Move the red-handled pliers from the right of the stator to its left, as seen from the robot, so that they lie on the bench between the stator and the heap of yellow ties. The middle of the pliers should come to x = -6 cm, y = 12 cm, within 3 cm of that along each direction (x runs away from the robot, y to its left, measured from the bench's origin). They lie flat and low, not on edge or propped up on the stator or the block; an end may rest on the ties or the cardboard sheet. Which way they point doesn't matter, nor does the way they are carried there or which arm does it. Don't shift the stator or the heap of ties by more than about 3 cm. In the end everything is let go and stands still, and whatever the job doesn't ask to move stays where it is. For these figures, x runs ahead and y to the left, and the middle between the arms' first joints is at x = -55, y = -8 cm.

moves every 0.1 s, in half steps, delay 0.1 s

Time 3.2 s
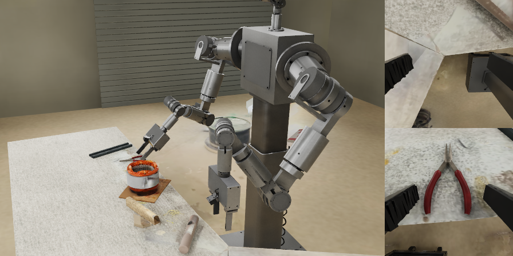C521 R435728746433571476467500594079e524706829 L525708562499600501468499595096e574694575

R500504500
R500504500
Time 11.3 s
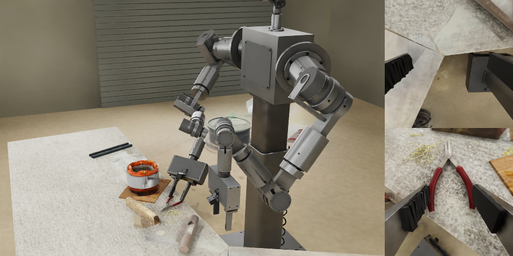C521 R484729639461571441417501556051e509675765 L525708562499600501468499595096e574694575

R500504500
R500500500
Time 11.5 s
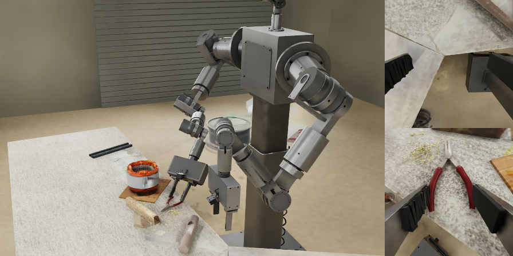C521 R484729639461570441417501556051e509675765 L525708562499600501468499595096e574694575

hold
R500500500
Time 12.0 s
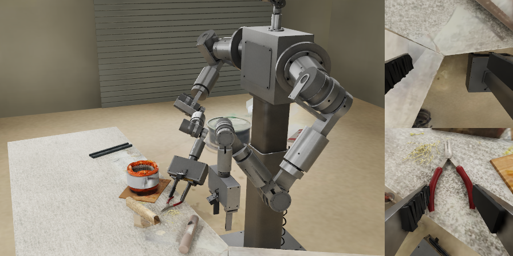C521 R484729639461571441417501556051e509675765 L525708562499600501468499595096e574694575

hold
R500500500500500500530
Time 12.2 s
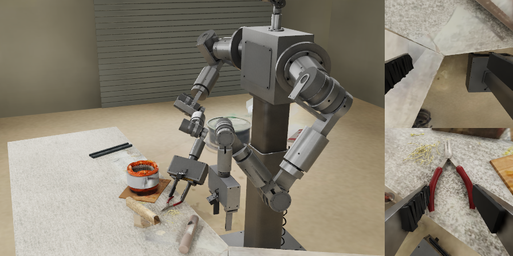C521 R484729639461571441417501556051e509675765 L525708562499600501468499595096e574694575

R500500500500500500530
R500500500500500500509
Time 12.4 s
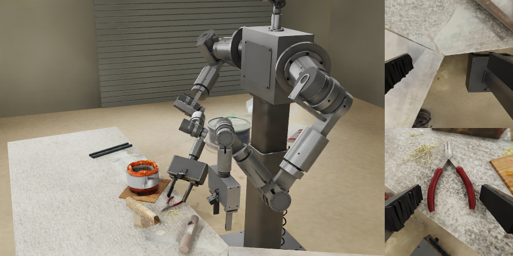C521 R484729639461571441417501556076e509675765 L525708562499600501468499595096e574694575

hold
hold
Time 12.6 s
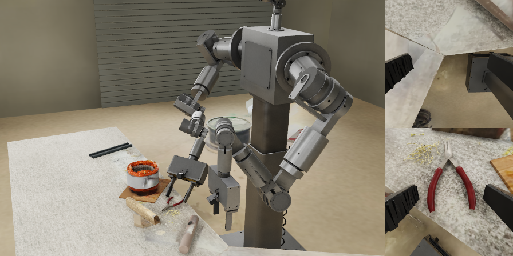C521 R484729639461571441417501556081e509675765 L525708562499600501468499595096e574694575

hold
R502480505
R505460510
R516444539
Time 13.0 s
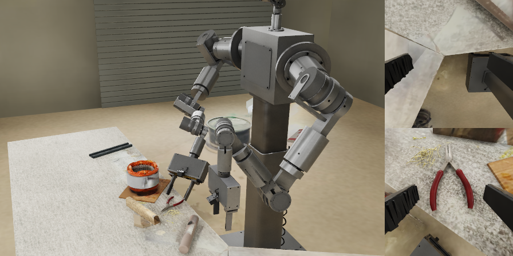C521 R485726639461571441417501556081e508676766 L525708562499600501468499595096e574694575

R529434569
R528442571
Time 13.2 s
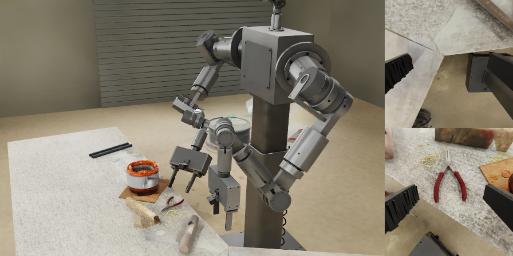C521 R487719645461571441417500556081e506678769 L525708562499600501468499595096e574694575

R528450567
R515474535
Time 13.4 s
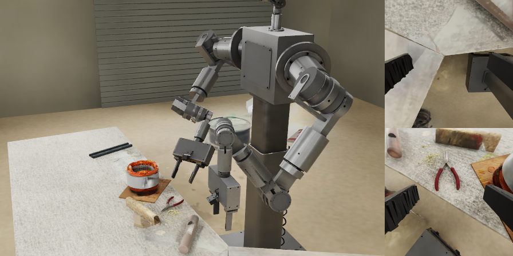C521 R491712653461571441417501556081e505682774 L525708562499600501468499595096e574694575

R502498505
hold
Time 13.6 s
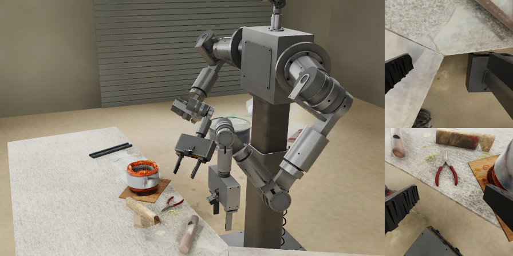C521 R492710656461571441417501556081e505683775 L525708562499600501468499595096e574694575

hold
hold
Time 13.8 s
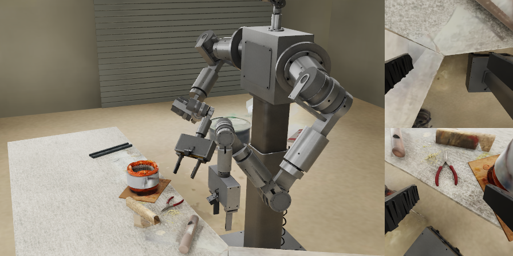C521 R492710656461571441417501556081e505683775 L525708562499600501468499595096e574694575

hold
hold
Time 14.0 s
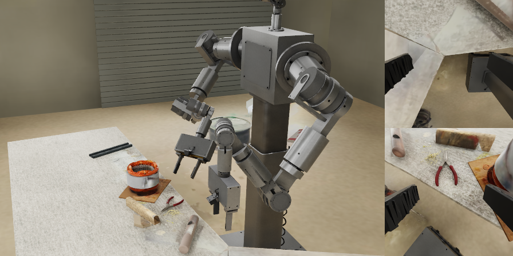C521 R492710656461571441417501556081e505683776 L525708562499600501468499595096e574694575

hold
hold
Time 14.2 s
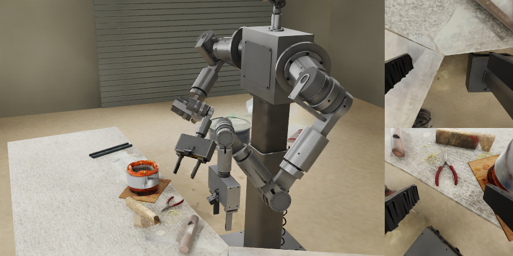C521 R492710656461571441417501556081e505683776 L525708562499600501468499595096e574694575

hold
hold
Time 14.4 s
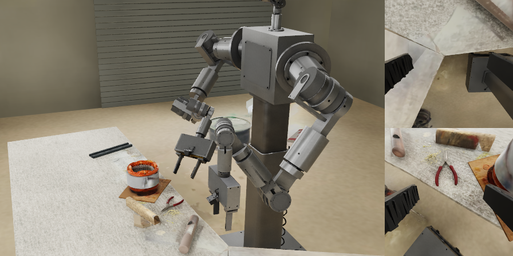C521 R492710656461571441417501556081e505683776 L525708562499600501468499595096e574694575

hold
hold
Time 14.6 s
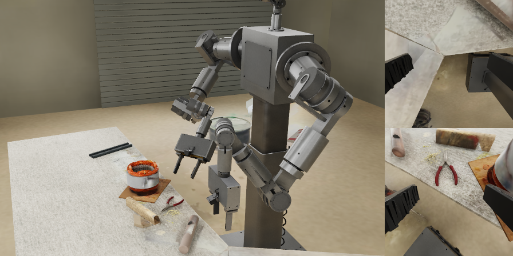C521 R492710656461571441417501556081e505683776 L525708562499600501468499595096e574694575

hold
hold
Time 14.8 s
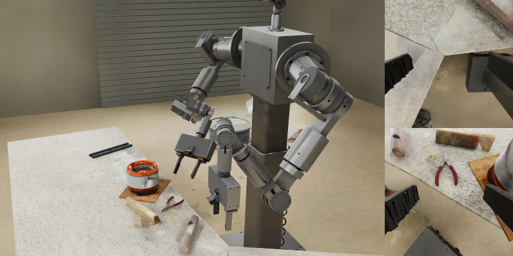C521 R492710656461571441417501556081e505683776 L525708562499600501468499595096e574694575

done
